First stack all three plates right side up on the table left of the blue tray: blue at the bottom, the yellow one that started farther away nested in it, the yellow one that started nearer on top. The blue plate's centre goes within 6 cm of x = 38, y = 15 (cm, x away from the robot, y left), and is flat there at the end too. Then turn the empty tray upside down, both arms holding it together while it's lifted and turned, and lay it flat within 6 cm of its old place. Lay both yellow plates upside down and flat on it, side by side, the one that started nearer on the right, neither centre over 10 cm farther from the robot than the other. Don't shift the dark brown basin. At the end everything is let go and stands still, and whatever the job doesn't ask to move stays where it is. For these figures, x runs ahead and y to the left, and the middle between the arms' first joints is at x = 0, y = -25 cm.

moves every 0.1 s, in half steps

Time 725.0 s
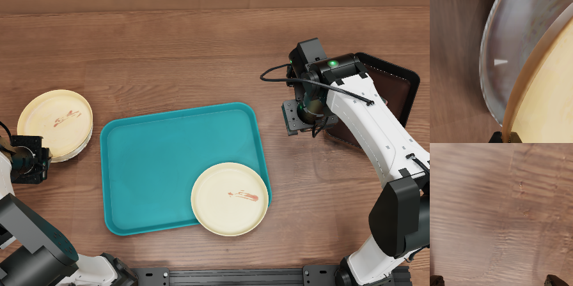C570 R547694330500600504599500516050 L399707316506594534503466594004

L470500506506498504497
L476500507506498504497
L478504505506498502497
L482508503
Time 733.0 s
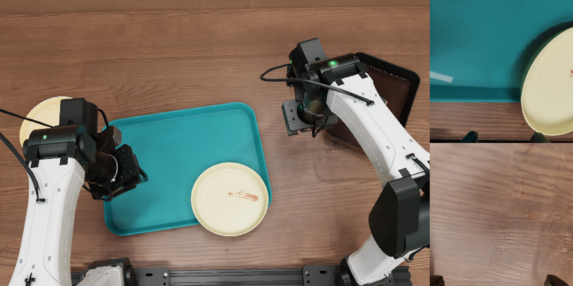C570 R547694330500600504599500516050 L461684296539592503584463540028

L564522472484526495500
L564522474482526495500
L549530477484516497500
L537536482486510499500
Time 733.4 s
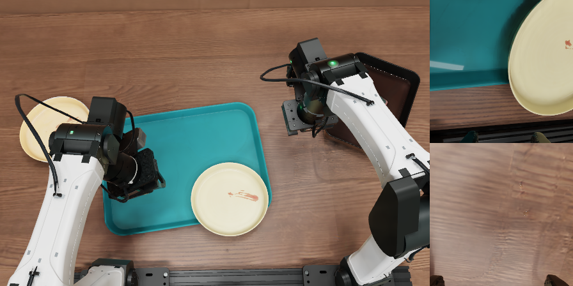C570 R547694330500600504599500516050 L469685293541591495588462529028

L529540482486506499500
L525542481486504499500
L521540481484502501500
L515534481486500501500
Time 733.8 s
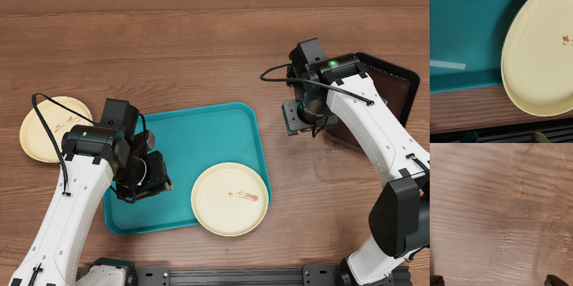C570 R547694330500600504599500516050 L473687293541591493589462526028

L513534483486500501500
L511538483486500501500
L513540483488500501500
L511540481486498501500
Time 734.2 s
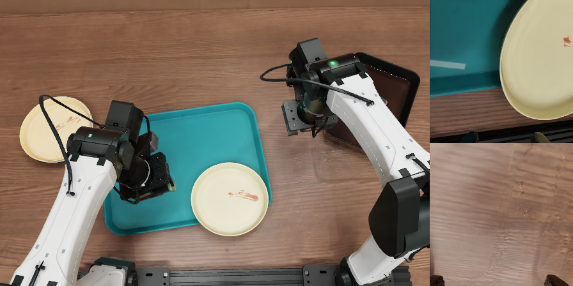C570 R547694330500600504599500516050 L474689293541591493589462526028

L509534480486498501500
L507528482488498501500
L507526484488500501500
L505524484488500501500
